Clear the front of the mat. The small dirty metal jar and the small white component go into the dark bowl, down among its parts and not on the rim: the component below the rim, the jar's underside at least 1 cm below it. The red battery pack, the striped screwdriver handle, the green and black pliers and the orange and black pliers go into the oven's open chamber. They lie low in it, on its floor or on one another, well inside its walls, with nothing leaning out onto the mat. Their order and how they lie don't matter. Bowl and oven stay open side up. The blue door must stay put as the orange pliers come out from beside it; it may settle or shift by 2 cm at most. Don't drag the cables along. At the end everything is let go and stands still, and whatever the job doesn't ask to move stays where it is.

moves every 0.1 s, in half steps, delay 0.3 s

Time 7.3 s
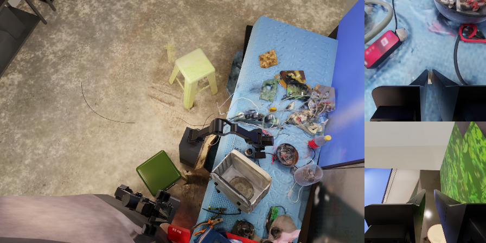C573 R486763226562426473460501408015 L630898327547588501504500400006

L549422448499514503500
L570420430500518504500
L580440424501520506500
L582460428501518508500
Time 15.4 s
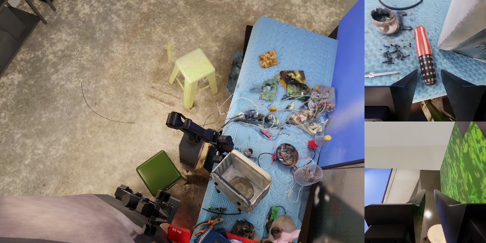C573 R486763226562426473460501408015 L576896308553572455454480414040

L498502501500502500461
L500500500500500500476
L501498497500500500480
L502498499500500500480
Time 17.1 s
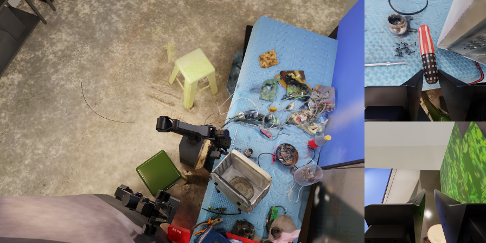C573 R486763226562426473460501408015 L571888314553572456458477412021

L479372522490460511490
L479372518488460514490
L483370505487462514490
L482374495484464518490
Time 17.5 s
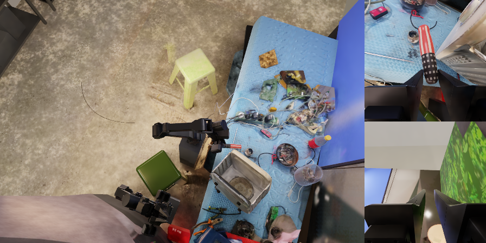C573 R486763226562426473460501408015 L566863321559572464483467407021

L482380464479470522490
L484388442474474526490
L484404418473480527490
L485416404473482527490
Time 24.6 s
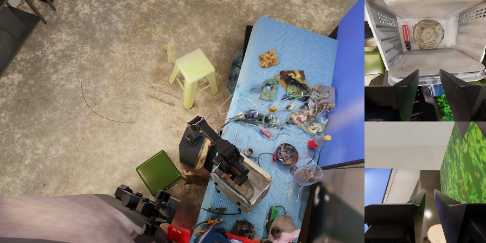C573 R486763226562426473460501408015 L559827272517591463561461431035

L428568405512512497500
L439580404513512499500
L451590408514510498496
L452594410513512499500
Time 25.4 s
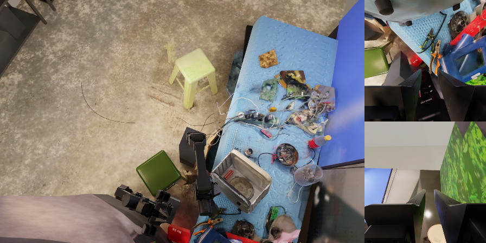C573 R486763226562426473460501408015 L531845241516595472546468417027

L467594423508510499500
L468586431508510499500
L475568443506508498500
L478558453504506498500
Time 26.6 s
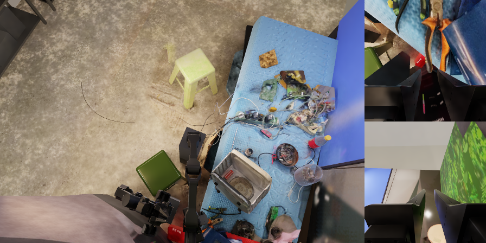C573 R486763226562426473460501408015 L517884210515597484533479408028

L497532493501494506500
L499542492501494506500
L499542492502496504500
L501536493
L504532494
L504526494
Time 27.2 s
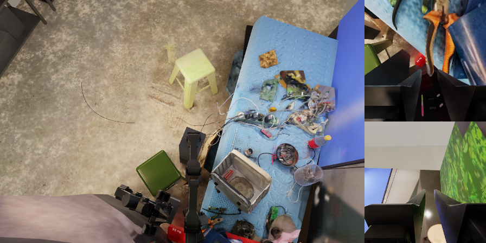C573 R486763226562426473460501408015 L517889209513598484536481409028

L503524497
L502512499
L500504500
hold
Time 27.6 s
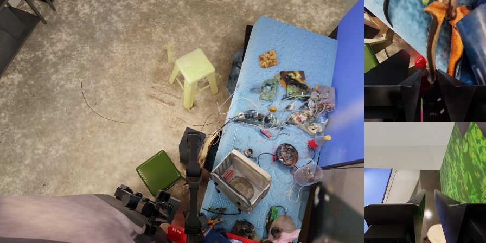C573 R486763226562426473460501408015 L517896208513598485537482409028

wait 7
L502500499500498500495
L499498498498500501495
L502500499500500500493
L501502502500500500493
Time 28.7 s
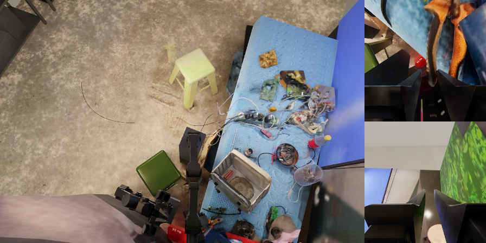C573 R486763226562426473460501408015 L517898208513598485537482409027

L497500499500500500493
L500502500500500500494
L502500499500500500495
L501500502500500500495
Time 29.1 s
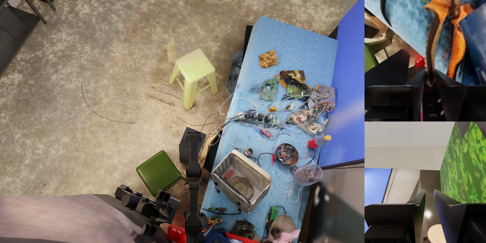C573 R486763226562426473460501408015 L517898208512598485537481409016

L500500500500500500507
hold
hold
hold
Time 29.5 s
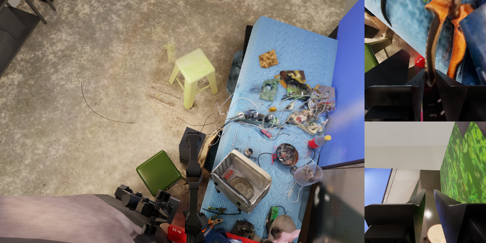C573 R486763226562426473460501408015 L517898208512598485537482409015

hold
L485498496
L472498490
L462498488496502500500
L458498490494502501500
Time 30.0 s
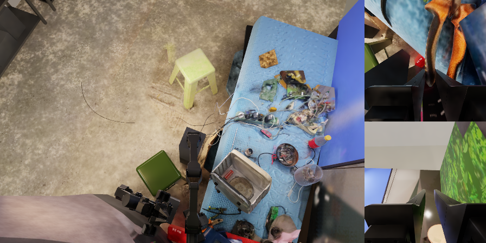C573 R486763226562426473460501408015 L517898208513598485537482409015

L463496505498510501500
L467496519502518499500
L470496531504524500500
L472496532507526501500
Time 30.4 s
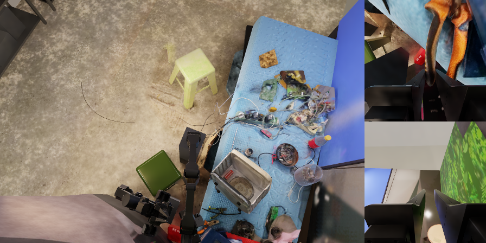C573 R486762226562426473460501408015 L511898206513598484536480409015

L475496533509526500500
L478496534509526500500
L480496528507522501500
L484496524507518501500
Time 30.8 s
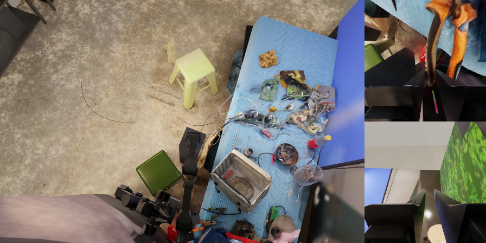C573 R486763226562426473460501408015 L505897212509599486521484404015

L492496512504510500500
L495498504
hold
hold
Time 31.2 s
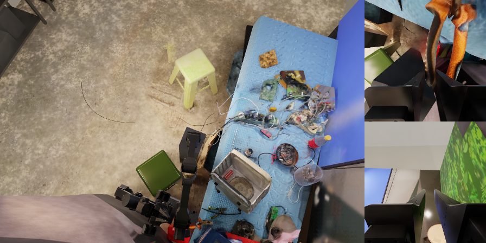C573 R486763226562426473460501408015 L502897218507599490507489401015

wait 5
L503484512499506498500
L508470523500512496500
L512456532499518494500
L514450533499520492500
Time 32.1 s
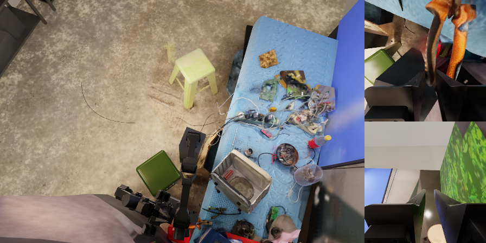C573 R486763226562426473460501408015 L501896218507599490506490401015

L521446534500520491500
L530442533500522489500
L539438529499522487500
L547436523497520488500
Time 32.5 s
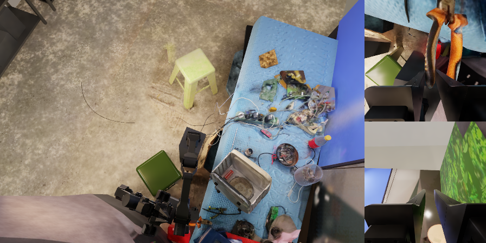C573 R486762226562426473460501408015 L504887224509599489494489401015

L555436511497514488500
L559438501497508488500
L563444490496502486500
L567450484496500486500
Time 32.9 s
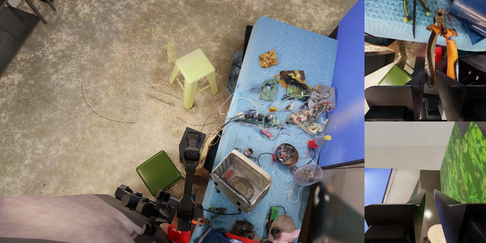C573 R486763226562426473460501408015 L510877229514598486480489403015

L572456480496498486500
L574460479496498486500
L553444486492500491500
L533428495489502494500
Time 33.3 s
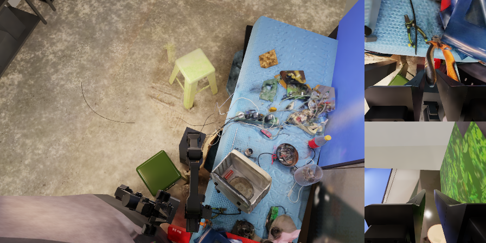C573 R486763226562426473460501408015 L524864227523596483476489404016

L514414513484498498500
L512410528482494499500
L511400552478488501500
L512388567475484502500
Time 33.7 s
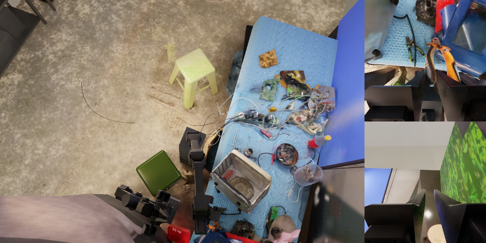C573 R486763226562426473460501408015 L534853224528593478475485404015

L512386578472482501500
L513386581470482502500
L515390585468482501500
L516394591465482500500
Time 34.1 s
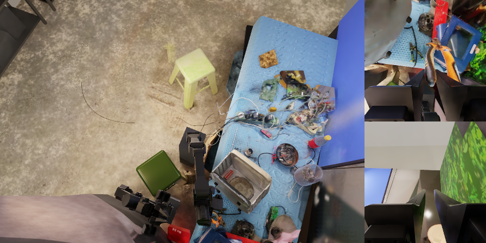C573 R486763226562426473460501408015 L536832234530589466483470406015

L518400597464480498500
L521406600464480498500
L533418608464476498500
L539430611467472499500
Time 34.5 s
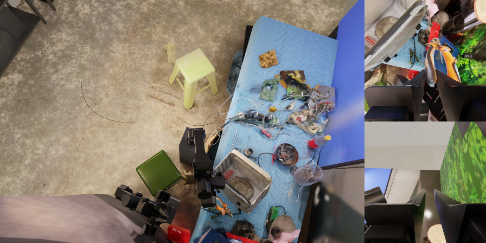C573 R486763226562426473460501408015 L538810251535579450494449414015

L556456615473464503500
L568478617481458506500
L571534589496456521500
L568580558508458538500
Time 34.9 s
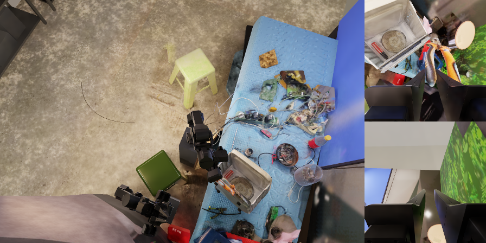C573 R486763226562426473460501408015 L545794272546566440508430429015

L553602521513468545500
L541600500515478544500
L529584492513486536500
L525572492508490529500
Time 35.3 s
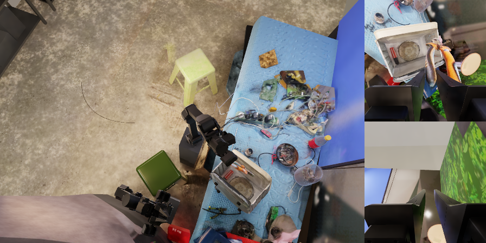C573 R486763226562426473460501408015 L558802288549574454540434437015

L517550493506494519500
L512536493505494515500
L505516496503498507500
L502506499
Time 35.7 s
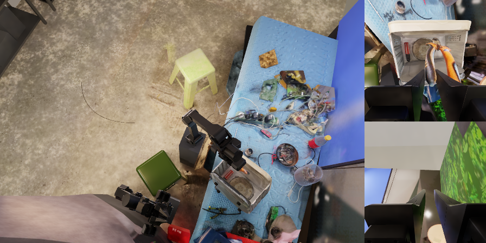C573 R486763226562426473460501408015 L563818287534587464560450437016

hold
hold
hold
L501518493504500505500
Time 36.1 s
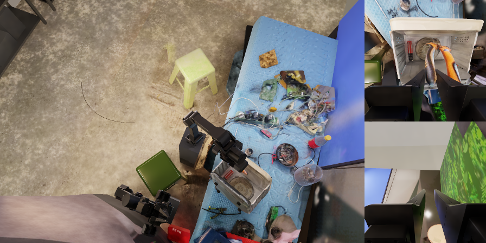C573 R486763226562426473460501408015 L564822287531589466564455438016

L499536483508500509500
L499560472516500517500
L498572466521500519500
L501578467522502521500
L504576468519502520500
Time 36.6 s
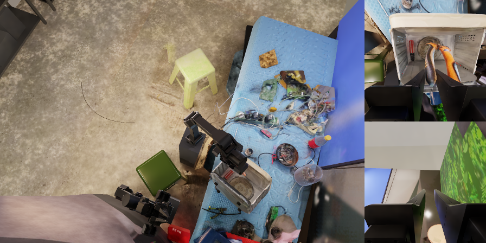C573 R486763226562426473460501408015 L564826285527592470565460436016

L507568475516500517500
L508562477515500515500
L509556481514500513500
L510554483514500512500
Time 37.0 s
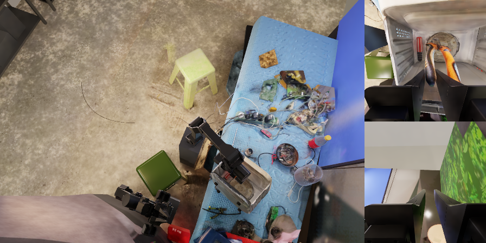C573 R486763226562426473460501408015 L564839279515597482569477431016

L507542486510500509500
L505530491507500506500
L502514495
L499506498
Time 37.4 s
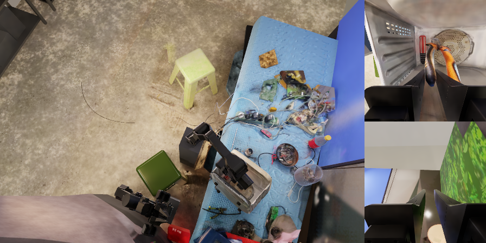C573 R486763226562426473460501408015 L566851276506599492570490429016

L500506500
L500506500
L500504500
L500504500
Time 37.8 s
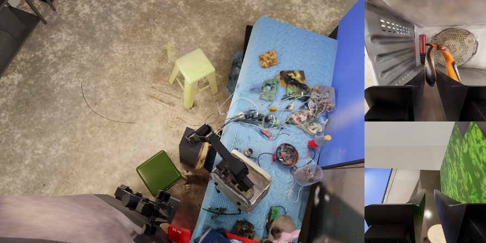C573 R486763226562426473460501408015 L566853274504600494570493429016

L500504500
L500504500
L502508499
L502512499
L500500500500500500500
L500500500
L500500500
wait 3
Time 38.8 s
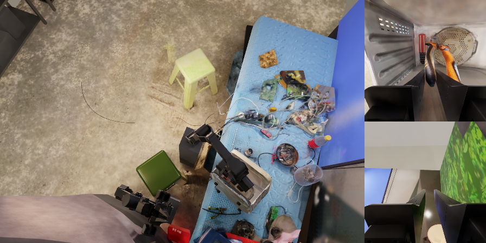C573 R486763226562426473460501408015 L566854274504600493570493429016

hold
L498508494498502505500
L494512487493502509500
L501518482494502507514
L508524483
L513524486498500501508
L510518483496502500500
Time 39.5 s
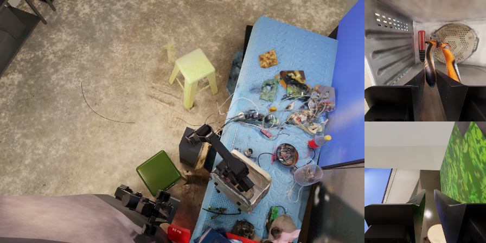C573 R486763226562426473460501408015 L565854272501600490570493429018

L514514481495502498508
L517506479494500496508
L518504475494500496511
L519500474491500495506
